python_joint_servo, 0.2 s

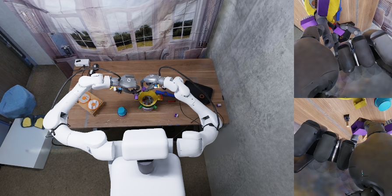R joints -27 -50 -28 -131 -15 -14 53, 470 -2 315, -11 30 -95, -91 -42 -2, 18, tips -47 -153 229, -47 -180 231, -17 -148 130, 6 -146 128, 25 -145 122. L joints -11 73 61 -116 18 -45 -18, 437 62 352, 29 -11 -95, 43 -87 23, 16, tips -75 152 217, -77 178 218, -37 148 124, -17 150 123, 3 155 118. Camera -130 -5 1335, 46 -2 -89, -5 -100 -1
right.servo_j([-0.465, -0.870, -0.497, -2.286, -0.257, -0.252, 0.916])
right.gripper.move(0.018)
right.move_thumb(-0.047, -0.153, 0.229)
right.move_index(-0.047, -0.180, 0.231)
right.move_middle(-0.017, -0.148, 0.130)
right.move_ring(0.006, -0.146, 0.128)
right.move_little(0.025, -0.145, 0.122)
left.servo_j([-0.188, 1.266, 1.072, -2.028, 0.322, -0.778, -0.318])
left.gripper.move(0.016)
left.move_thumb(-0.075, 0.152, 0.217)
left.move_index(-0.077, 0.178, 0.218)
left.move_middle(-0.037, 0.148, 0.124)
left.move_ring(-0.017, 0.150, 0.123)
left.move_little(0.003, 0.155, 0.118)

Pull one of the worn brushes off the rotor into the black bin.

right.servo_j([-0.465, -0.880, -0.480, -2.266, -0.238, -0.223, 0.917])
right.gripper.move(0.000)
left.gripper.move(0.000)
left.move_index(-0.076, 0.177, 0.217)
